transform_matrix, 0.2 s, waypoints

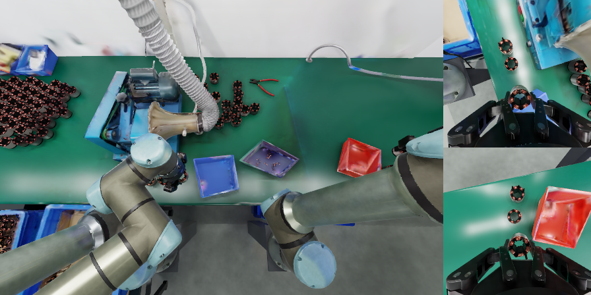R 368 -743 104, 0 1 -100, 24 97 1, 50. L 264 159 120, 0 0 -100, 96 -28 0, 50. Camera 150 6 788, 32 0 -95, 0 -100 0
right matrix: -0.972 0.237 0.003 0.368 0.237 0.972 0.009 -0.743 0.000 0.010 -1.000 0.104; gripper: 0.050
left matrix: 0.282 0.959 -0.002 0.264 0.959 -0.282 -0.002 0.159 -0.003 -0.001 -1.000 0.120; gripper: 0.050

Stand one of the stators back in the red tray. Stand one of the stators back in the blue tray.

right matrix: -0.975 0.222 0.003 0.369 0.222 0.975 0.007 -0.728 -0.002 0.008 -1.000 0.106; gripper: 0.035
left matrix: 0.217 0.976 -0.002 0.265 0.976 -0.217 -0.003 0.150 -0.003 -0.001 -1.000 0.120; gripper: 0.035
